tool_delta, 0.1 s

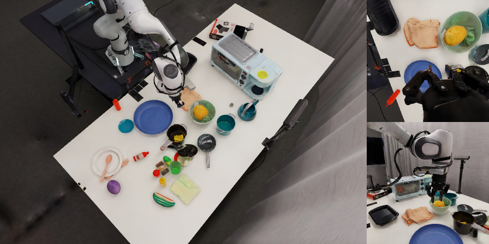R -35 1199 737, 6 99 13, 60 7 -79, 48. Camera 1380, 0 89 45, 100 0 0

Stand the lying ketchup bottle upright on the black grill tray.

R406533507501483508501
